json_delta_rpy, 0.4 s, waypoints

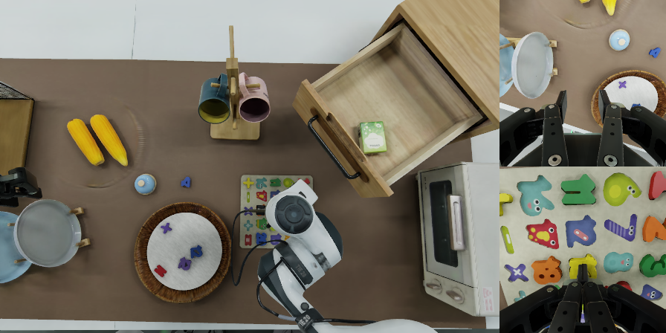R 470 -96 23, 0 0 -100, -5 -100 0, 0. L 497 408 352, -10 0 -99, 35 -94 -4, 40. Camera 481 -15 859, 15 0 -99, 1 -100 0

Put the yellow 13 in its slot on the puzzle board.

{"right": {"position": {"x": -0.8, "y": 2.3, "z": 17.0}, "rotation": {"roll": -0.1, "pitch": 0.0, "yaw": 0.4}, "grip": 0.35}, "left": {"position": {"x": 0.0, "y": 0.1, "z": 0.0}, "grip": 0.46}}
